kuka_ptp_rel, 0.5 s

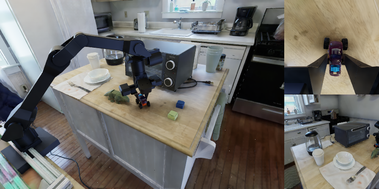R joints -34 136 120 -70 0 94, 398 -267 40, 6 -4 -100, -78 62 -7, 31. Camera -54 -561 413, 70 46 -55, 51 -86 -5

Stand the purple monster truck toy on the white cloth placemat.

PTP_REL {A1 0.07, A2 -1.94, A3 3.48, A4 -4.56, A5 0.09, A6 0.05}
GRIP(25.0)
